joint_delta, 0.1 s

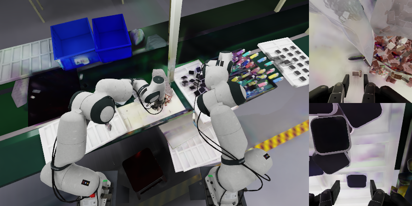R joints 26 58 -48 -84 29 106 -46, 597 -537 59, -37 -13 -92, 32 -95 0, 58. L joints -17 46 -24 -98 25 138 -93, 520 -34 27, 0 -1 -100, 62 -78 1, 30. Camera -104 3 1147, 52 0 -86, -4 -100 -2

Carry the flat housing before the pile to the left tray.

R499500501501499500499501 L498509505510500495501501
